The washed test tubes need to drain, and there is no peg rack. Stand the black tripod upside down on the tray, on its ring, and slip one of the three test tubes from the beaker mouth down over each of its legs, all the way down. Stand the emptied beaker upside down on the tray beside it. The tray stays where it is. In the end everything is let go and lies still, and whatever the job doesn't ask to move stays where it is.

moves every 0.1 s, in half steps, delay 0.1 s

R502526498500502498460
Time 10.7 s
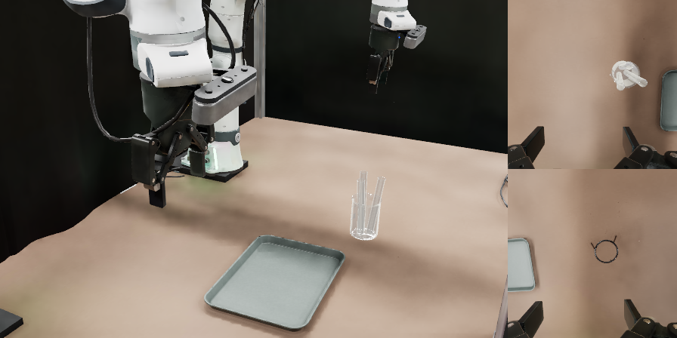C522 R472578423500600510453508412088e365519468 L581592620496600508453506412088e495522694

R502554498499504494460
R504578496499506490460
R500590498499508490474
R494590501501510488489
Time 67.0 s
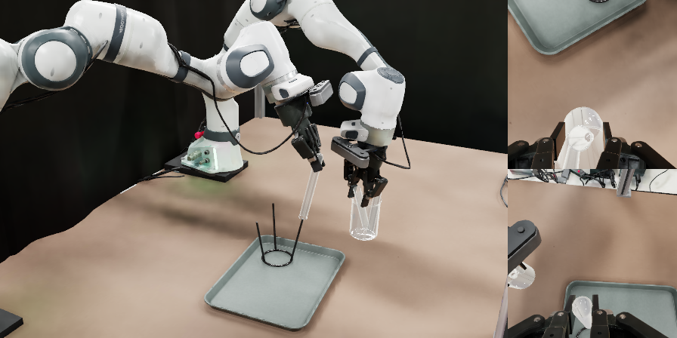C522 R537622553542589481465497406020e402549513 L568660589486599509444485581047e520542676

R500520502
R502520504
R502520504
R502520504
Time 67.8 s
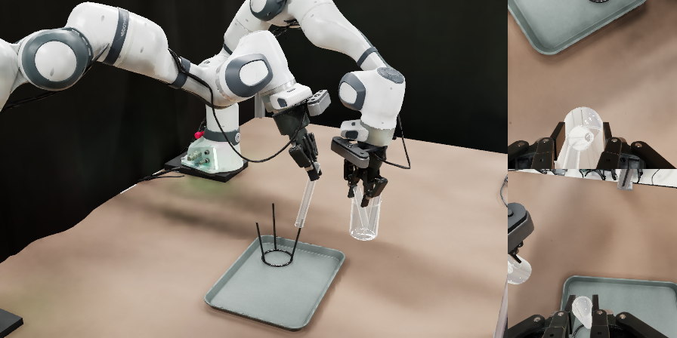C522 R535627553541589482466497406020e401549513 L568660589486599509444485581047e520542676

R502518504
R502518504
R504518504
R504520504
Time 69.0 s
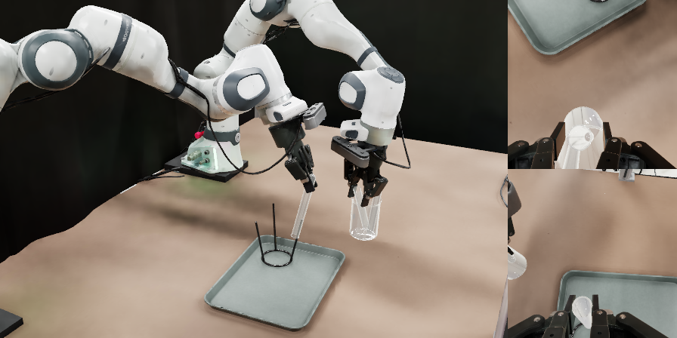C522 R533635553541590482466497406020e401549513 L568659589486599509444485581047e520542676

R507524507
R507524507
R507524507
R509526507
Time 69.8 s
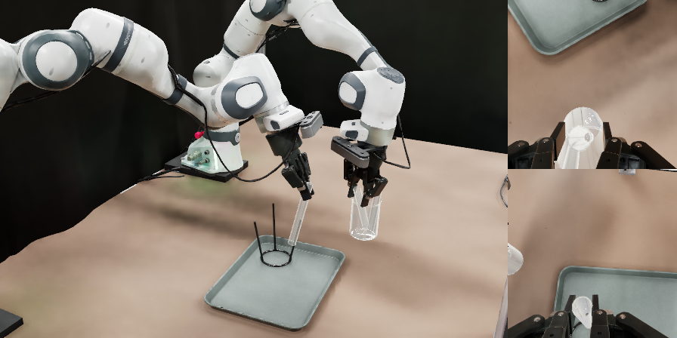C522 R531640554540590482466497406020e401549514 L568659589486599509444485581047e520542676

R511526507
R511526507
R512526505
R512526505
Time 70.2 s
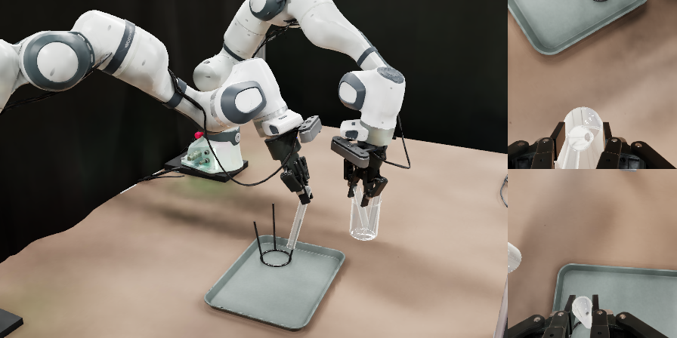C522 R531643554540590482466497406020e401550514 L568659589486599509444485581047e520542676

R512526505
R512526505
R512526505
R514526505
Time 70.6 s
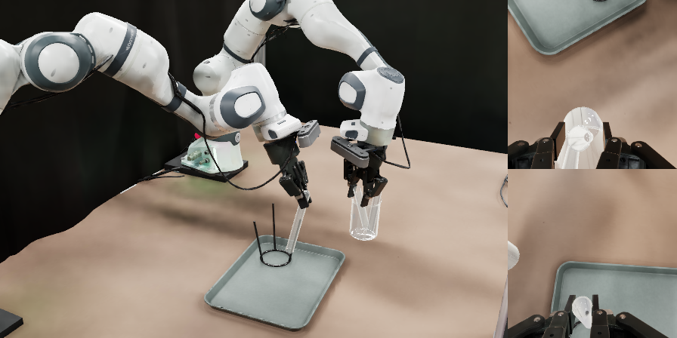C522 R530646554540590482466497406020e402550514 L568659589486599509444485581047e520542676

R514526505499500494490
R514526505499500494490
R512526503499500494490
R512526503
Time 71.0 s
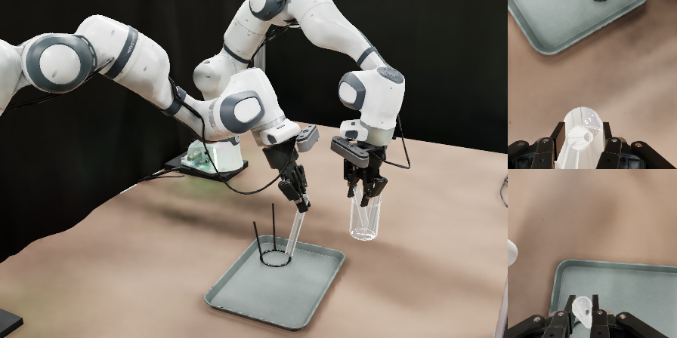C522 R530649554541590483466497406020e402551515 L568659589486599509444485581047e520542676

R512524503
R512524503499502494490
R514524505499502494490
R514524503499502494490
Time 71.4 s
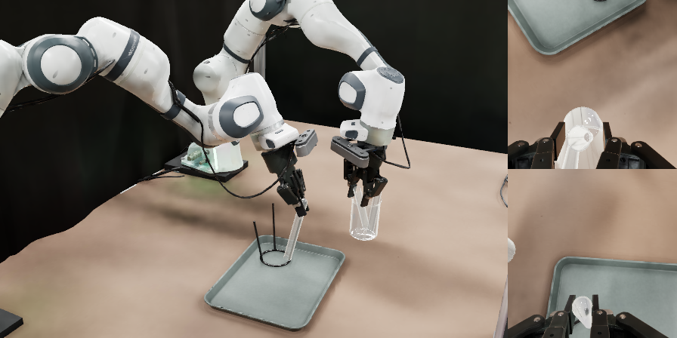C522 R529651554541590483466497406020e402551515 L568659589486599509444485581047e520542676

R514524503499502494490
R514522503499502494490
R500500500500500500490
hold
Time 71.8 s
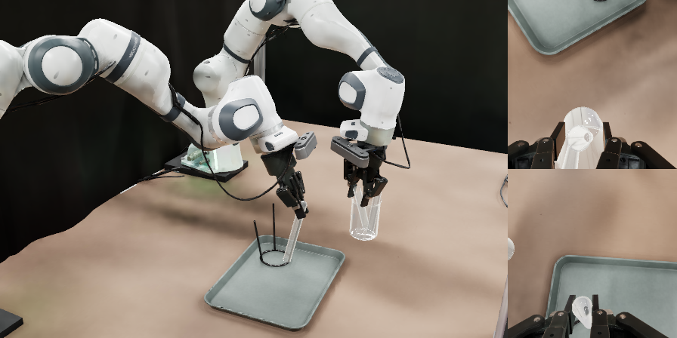C522 R529653555541590483466497406020e402552515 L568659589486599509444485581047e520542676

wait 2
R500500500500500500532 L502500500500500500460
R500500500500500500532 L502500500500500500460
R500500500500500500532 L500500500500500500460
R500500500500500500522 L500500498500500500472
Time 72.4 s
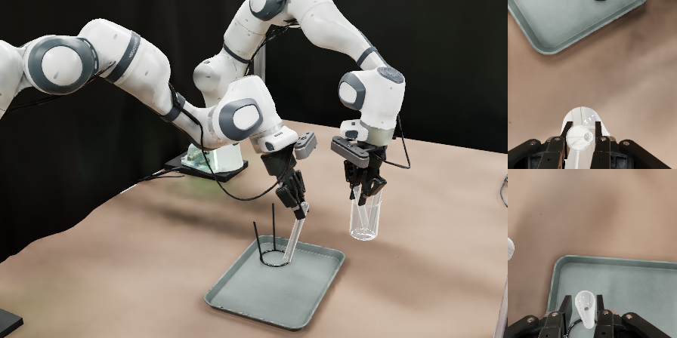C522 R529653555541590483466497406043e402552515 L568659589486599509444485581021e520542676

R500500500500500500510 L500500498500500500480
L500500498500500500480
L500500498500500500480
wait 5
R494484503 L504482500
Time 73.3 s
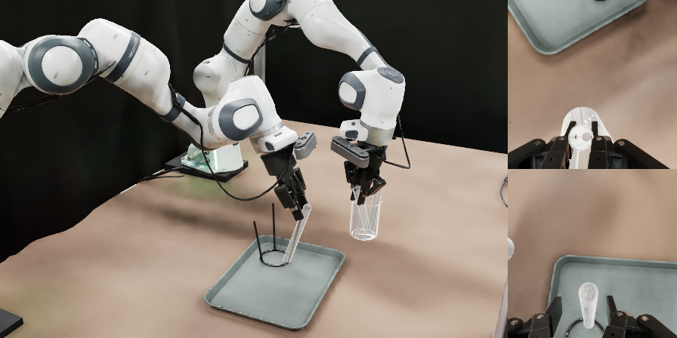C522 R529652554541590483466497406052e402551516 L568659589486599509444485581021e520542676

R487466507 L508464503
R481450508 L510438505
R475440507 L511416509
R472438503506498505500 L509402509
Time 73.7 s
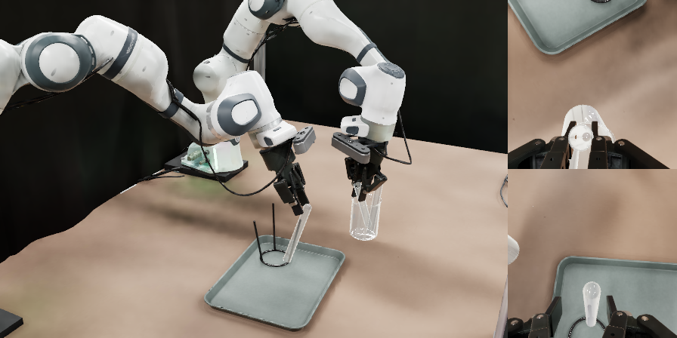C522 R528647556542589483467498406052e400549515 L569654589487599509443485581021e518540677

R470438501511494507500 L507398509
R468442495521488510500 L503398508
R467444493529482513500 L501400506500506504490
R469444489535478514500 L491406505498512498490
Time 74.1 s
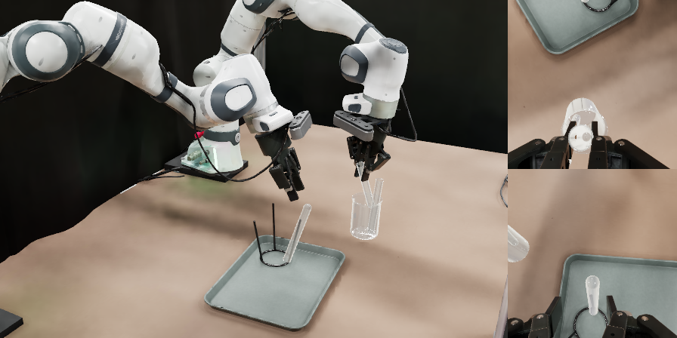C522 R524638557539592491470504405052e397543510 L569638589488599510441485580021e514536679

R474442483539476514500 L483410506497516492490
R474442481539476512500 L461424510498524480490
R474440481539478512500 L440438516499532470490
R474440483539478510500 L425456524500536462490
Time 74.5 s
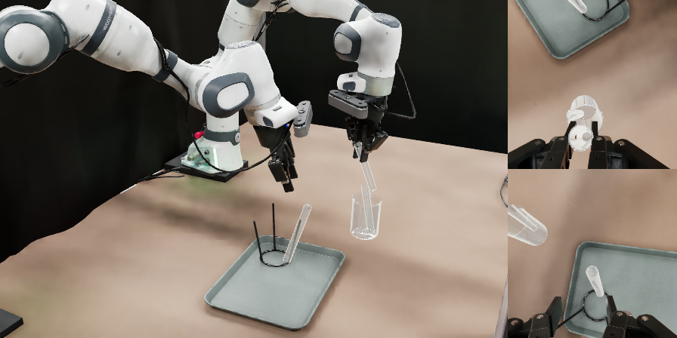C522 R520630554531594514479521404052e394536500 L565626587494600508446491584021e506530683

R474442483539478510500 L420468532501540454490
R474442483537478512500 L422472538503540450490
R472440481537476512500 L425472541503540448490
R473436485537476512500 L428470539504540446490
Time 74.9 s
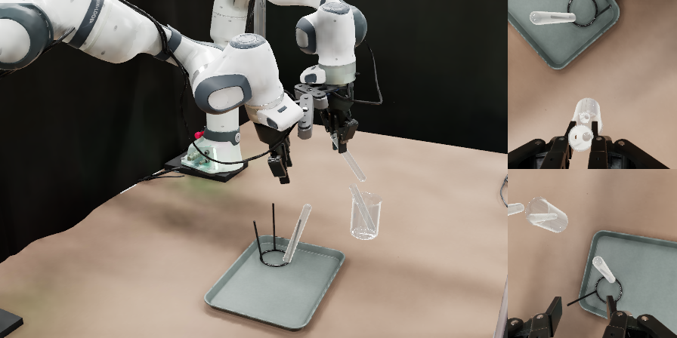C522 R517623551523591535487538408052e392532492 L550621588515599505460501592021e489522689

R475434489537476512500 L430470537502540446490
R482432502537478512500 L430468533502538446490
R488430517539478512500 L430466531502536446490
R501430532539478510500 L429464529502536446490
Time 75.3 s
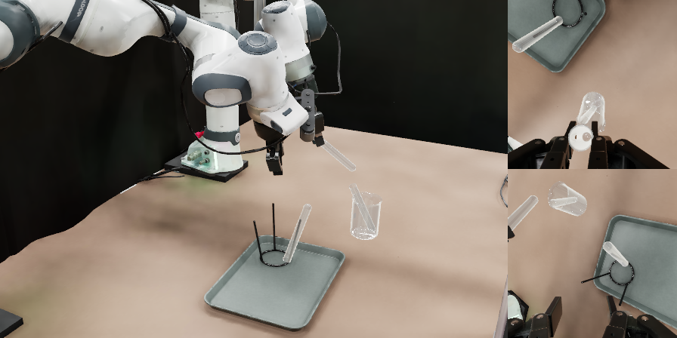C522 R512615550512584553493554416052e391530486 L537617590537593500479509597021e471518697

R512432543541476510500 L429462525500536446490
R521436548541476510500 L429460523500536446490
R529442551541476510500 L429458521498536445490
R535446552543478510500 L428458519498536445490
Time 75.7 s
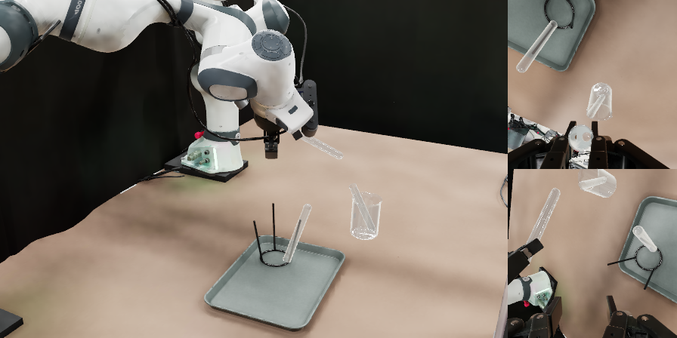C522 R508606556501574568498568426052e394532484 L524613592555583491498512599021e455519707

R537446550543478510500 L428456517498536445490
R537444548545478511500 L426456517498536445490
R538442544545478511500 L426454515498536445490
R538440542545478511500 L424452514498536445490
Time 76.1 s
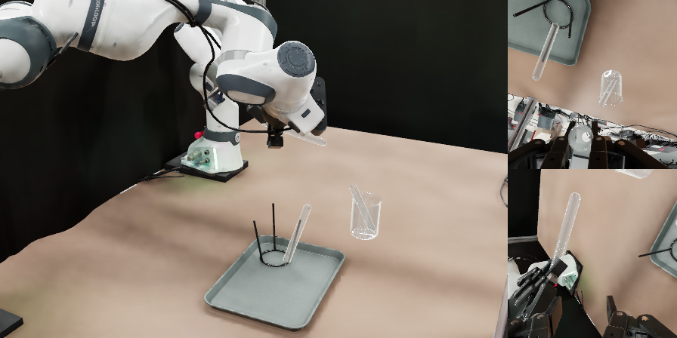C522 R508600564488560579500580440052e402538482 L511609594569569479517512598021e441523717

R538438540545478511500 L424452512496536445490
R536440540545480511500 L423450510496536443490
R534444542545480509500 L423450508496536443490
R530458541534486505500 L423450508496536445490
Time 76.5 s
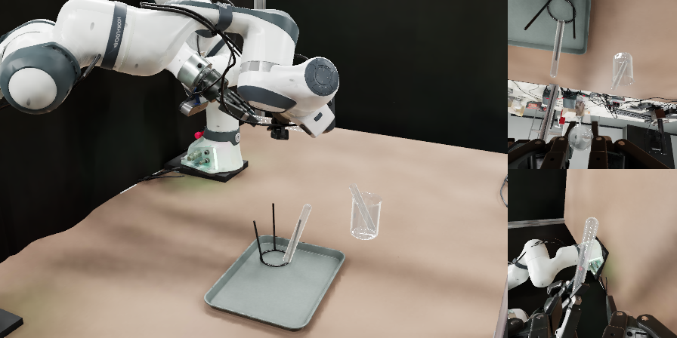C522 R509593572476543587500589455052e410546482 L497604595579552466535507593021e431530728

R527472535524492502500 L429452507497534449490
R526478525516498500500 L445458504496528457490
R520482524510500499500 L470468501497520470490
R515486526508502499500 L488478497498514480490
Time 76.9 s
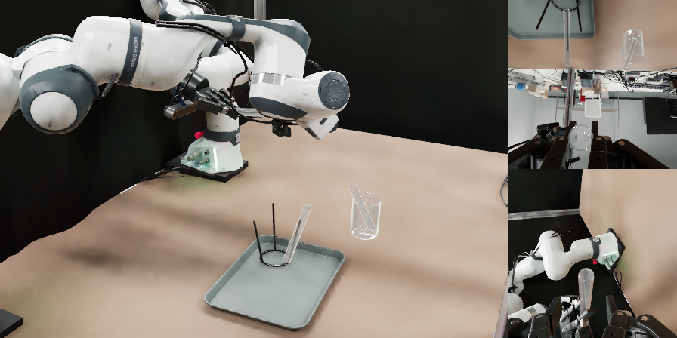C522 R508592578471537589500592462052e414552483 L488600597582537455547502588021e426536737

R518488522508502499500 L499484492499510486490
R522492520508504499500 L501488490501508488490
R522494516506504499500 L499490490501508490490
R525496515506506499500 L499488490501508490490
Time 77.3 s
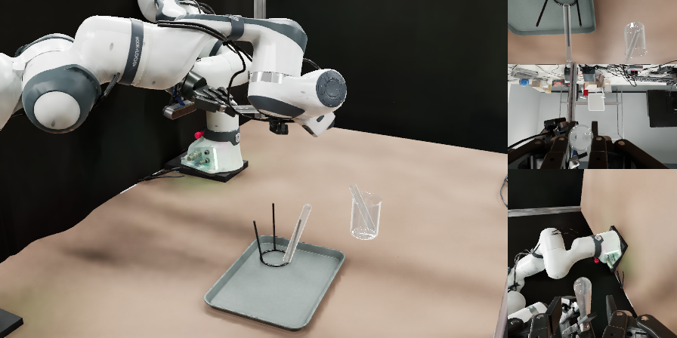C522 R507593582470536588500592462052e414552484 L487599597582535454549500587021e425538740

R525494511506506499500 L499490492501506492490
R523496508508506499500 L501492494499502494490
R521496508508504499500 L502494496
R521498510508504501500 L502496498e502496496
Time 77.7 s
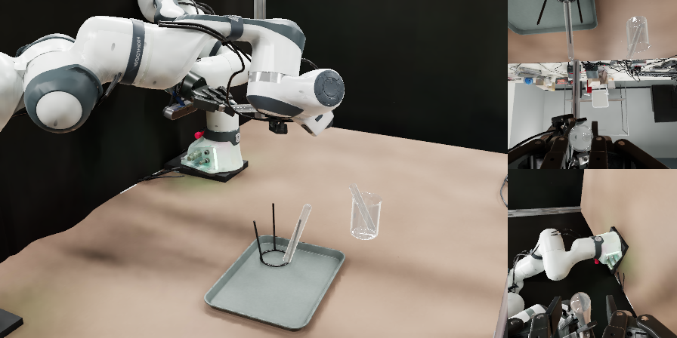C522 R507593584471536588501592462052e414553485 L487598596582532452551499586021e424538740

R521498508506504499500 Le504496496
R524496504506506499500
R524492500506506499500
R524490496506506499500
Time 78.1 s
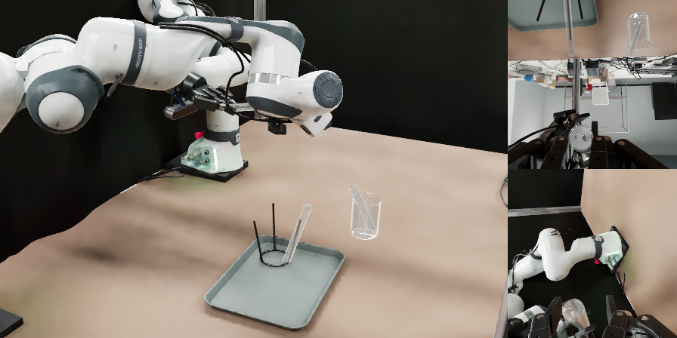C522 R506594586471536588501592462052e414553486 L487598596582531452551499586021e424538740

R523490494506504499500
R523490492506504499460
R521490492506504501460
R517492494506502501460
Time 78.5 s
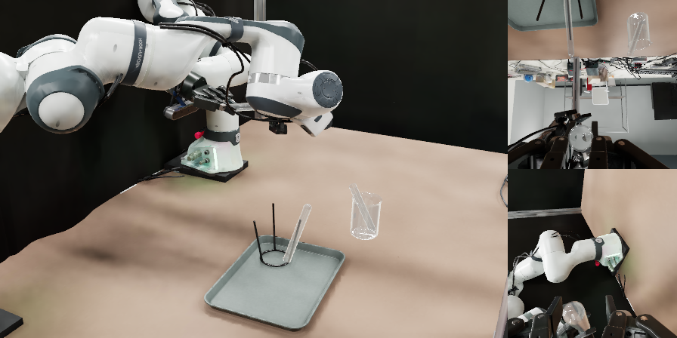C522 R508594586472536589500593463035e415553486 L488597596582531452551499586021e424538739

R513492493506502501465
R513502491502500500480
R511502491500500498480
R511502491500500498480 L496502498
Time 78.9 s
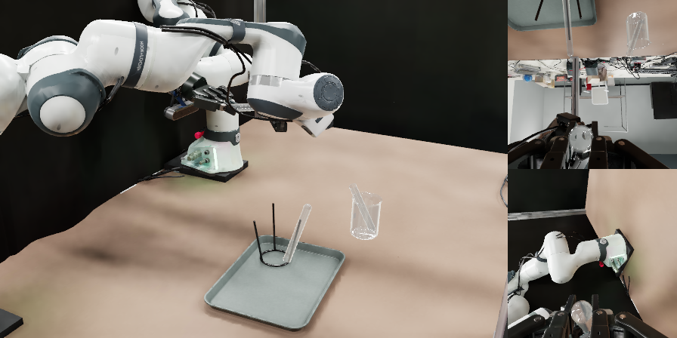C522 R508593587472533590499594465020e415554485 L488598596582531452550499586021e424538739

R509500489 L494502497
R507500489 L494502495
R507500489 L492502495
R505500488 L492502495
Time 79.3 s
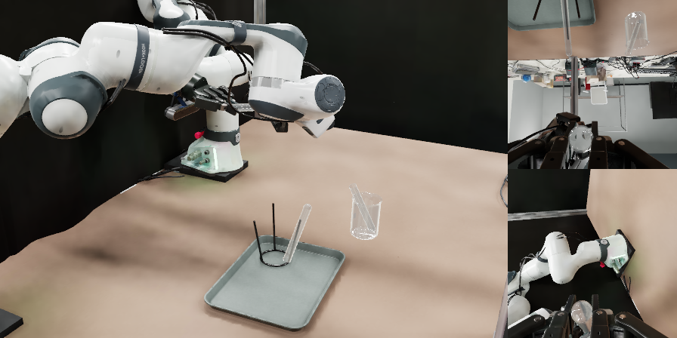C522 R509593587472533590499594466020e416555485 L488598597583531453550498587021e424538739

R505500488 L492502495
R505500488 L492502495
R505500488 L492502495
R505500488 L492502495
R505500488 L492502495
R505500488 L492502495
R505500488 L492502495
R505500488 L492502495
R505500488 L492502495502502502526
R505500488 L492502495502502502526
R505500488 L492502495502502502526
R501500492 L492502495502502502516
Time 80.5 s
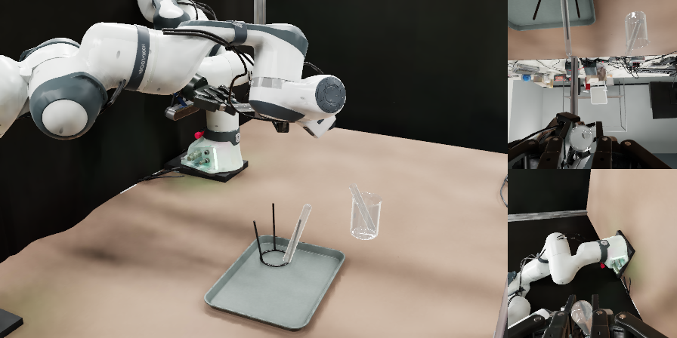C522 R510593585473533591499594466020e416555485 L488597596583531453550498586043e424538739

R492502501 L494504497
R487502509 L496504498
R485502509 L498504500
R487502509
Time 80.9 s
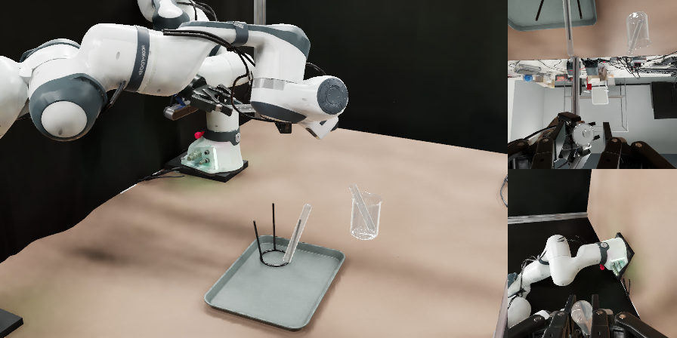C522 R510592585473532591500594466020e416555485 L487598596582531452551498586047e425538739

R491502505
R494502499
R498502496
R499502494
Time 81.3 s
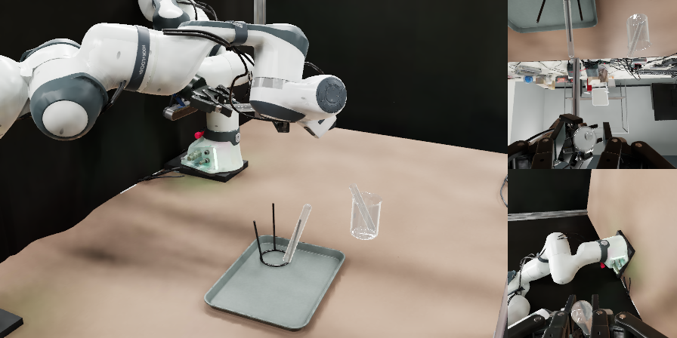C522 R509593586472533590500594466020e416555485 L487598596582532452551499586047e425537739

R501500494 L483492512
L462484522
L440476536
L425474545
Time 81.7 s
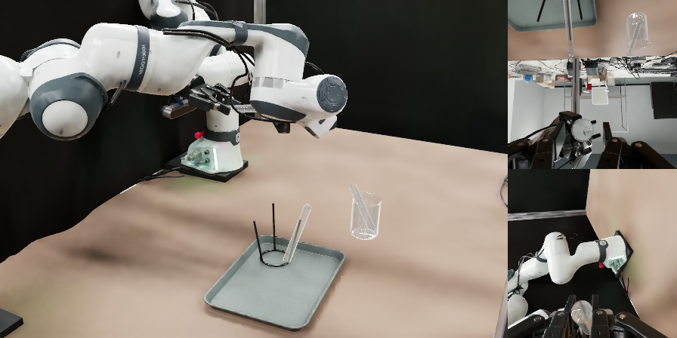C522 R510593585472533590500594465020e416555485 L484596598582531452551498586047e428537742

R498508502493496487490 L436478560499494512500
R500516502489490475490 L455482570496488520500
R502520504486484462490 L503496567495484528500
R505522507484482458490 L544506561493480529500e531516549
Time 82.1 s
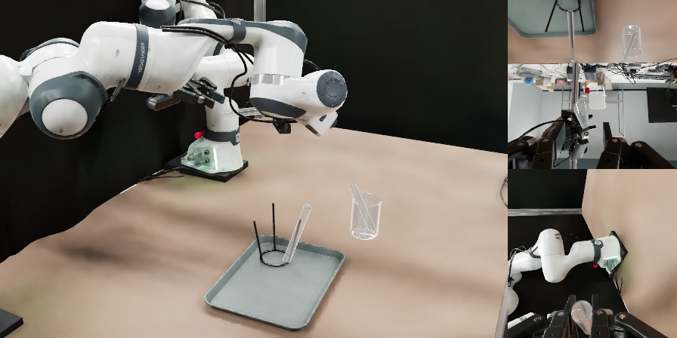C522 R509595585472540587511591461020e416555486 L475594606581537455547503588047e435537749

R507522509485480454490 L575518554493480531500
R509524507485480454490 L589530553493478533500
R511524507485482454490 L587534553490478535500
R514524505485482454490 L581534551488480535500
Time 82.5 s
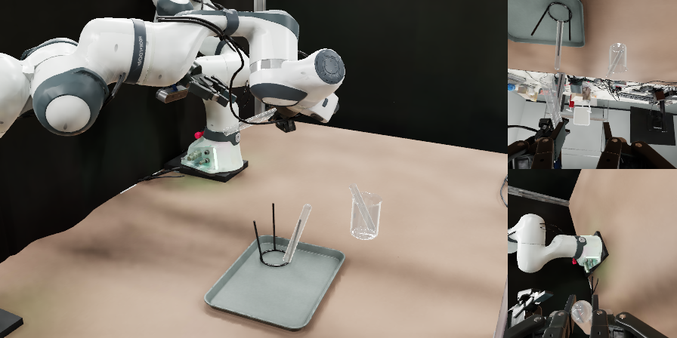C522 R509598585473554579535582456020e415555490 L487598612580549465535510593047e440535752

R514526505485482452490 L579530548486482535500
R512526505485482452490 L577528548486482535500
R511526507485482452490 L578526544486482535500
R506528505485482454490 L578526540486482535500
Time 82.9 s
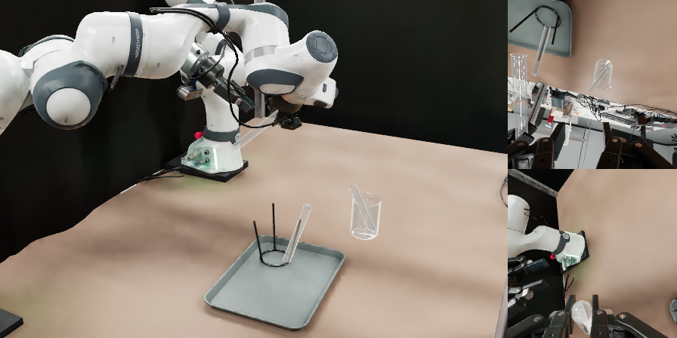C522 R511601586480566572558567454020e413553493 L500604618573562472521518596047e443534753

R502532502485482454490 L581526532487482533500e499506510
R498534500483480454490 L584528525485482533500e499498494
R496534498483480454490 L585532517487480533500
R494534497482480456490 L584536507487480533500
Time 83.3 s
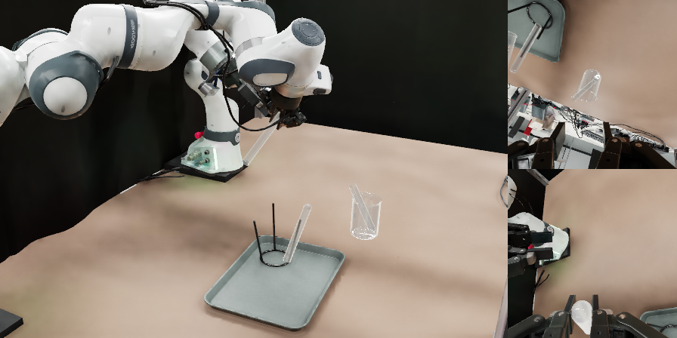C522 R513605587489576565576548457020e410549495 L512609623565572476507525596047e446533751

R494534495482482456490 L585540495488480535500
R492536495482482456490 L584544487488480535500
R493536493481480454490 L581544476490480537500
R489536493481480454490 L580542466490480537500
